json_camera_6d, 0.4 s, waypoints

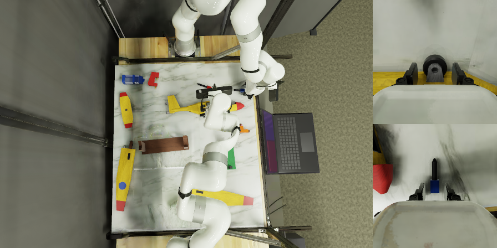R 320 -187 1318, -25 15 96, 8 -98 17, 36. L 141 -40 1254, -1 17 99, -99 12 -3, 55. Camera 1284, 0 -17 -98
{"right": {"position": [0.320, -0.187, 1.318], "rotation": [-0.964, -0.122, -0.235, 0.082, -0.981, 0.174], "gripper": 0.036}, "left": {"position": [0.141, -0.040, 1.254], "rotation": [0.125, 0.978, -0.166, -0.992, 0.123, -0.026], "gripper": 0.055}}

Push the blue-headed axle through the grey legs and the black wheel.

{"right": {"position": [0.320, -0.187, 1.319], "rotation": [-0.963, -0.117, -0.243, 0.075, -0.982, 0.174], "gripper": 0.000}, "left": {"position": [0.141, -0.040, 1.254], "rotation": [0.126, 0.978, -0.167, -0.992, 0.123, -0.027], "gripper": 0.056}}
